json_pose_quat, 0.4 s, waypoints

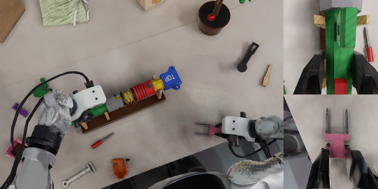R 156 -208 14, 33 59 -74, 91 -41 7, 18. L 314 130 85, 2 -33 -95, -100 -7 0, 30. Camera 66 65 940, 28 -10 -96, -33 -94 0
{"right": {"position": [0.156, -0.208, 0.014], "rotation": [0.166, -0.777, -0.516, -0.320], "gripper": 0.018}, "left": {"position": [0.314, 0.130, 0.085], "rotation": [0.114, 0.722, -0.672, 0.121], "gripper": 0.030}}

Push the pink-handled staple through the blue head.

{"right": {"position": [0.159, -0.205, 0.043], "rotation": [0.196, -0.786, -0.488, -0.326], "gripper": 0.000}, "left": {"position": [0.313, 0.128, 0.085], "rotation": [0.114, 0.719, -0.674, 0.121], "gripper": 0.000}}
